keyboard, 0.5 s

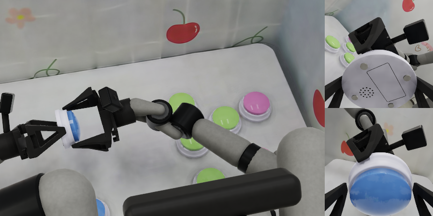R -194 894 545, -96 3 -29, -29 -19 94, 86. L -219 897 538, 95 -4 32, 17 -78 -60, 87. Camera 1109, 0 83 55, 100 0 0

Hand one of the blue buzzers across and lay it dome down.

R> d31 f14 s13 i1 q1 l5 z4 L> a20 f23 w4 k1 e1 j7 x41
